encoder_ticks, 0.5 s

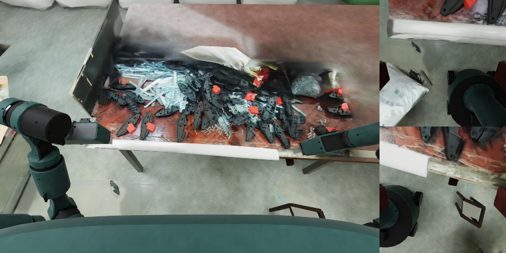R joints 123 -71 62 127 30 -123 -147, 397 -393 143, 26 5 -97, 20 -98 0, 86. L joints -100 -108 134 -138 31 138 -19, 419 302 154, 26 0 -96, 1 -100 0, 86. Base. Head 0 60. Camera 166 -2 684, 50 0 -87, -1 -100 0
3446,1240,2748,3488,2395,645,379,86,905,822,3567,477,2400,3621,1831,86,0,0,2048,2048,2729

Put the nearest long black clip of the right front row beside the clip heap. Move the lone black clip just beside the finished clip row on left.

3446,1240,2748,3488,2395,645,379,86,905,822,3567,477,2400,3621,1831,86,24,-1,2047,2048,2729
